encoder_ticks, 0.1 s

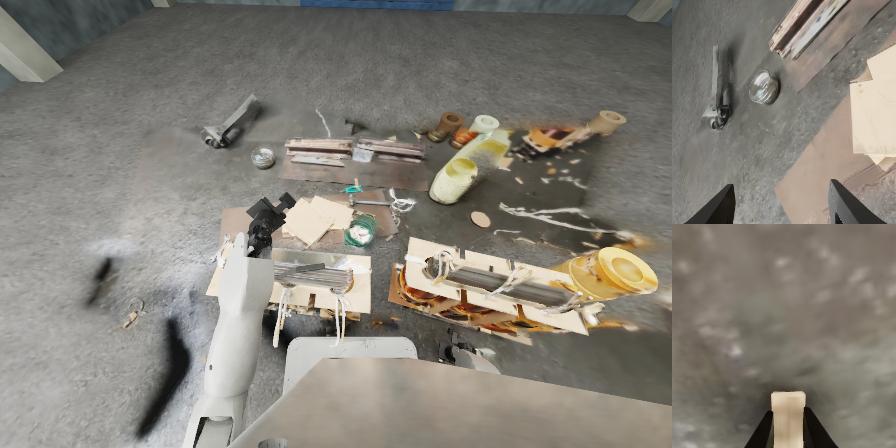R joints 19 -19 0 49 -35 -33 -1, 124 -445 13, 0 -1 -100, -39 -92 1, 15. L joints -9 12 0 -118 -52 32 35, 570 277 599, 89 6 -46, -34 -60 -72, 47. Torso joints -607. Base. Camera 161 59 1157, 51 0 -86, 0 -100 0
2268,1833,2053,2607,1655,1673,2035,15,1942,2187,2051,706,1458,2418,2446,47,-607,0,0,2048

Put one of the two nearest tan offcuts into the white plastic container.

2292,1833,2039,2671,1644,1645,2020,11,1942,2187,2051,706,1458,2418,2446,48,-607,0,0,2048
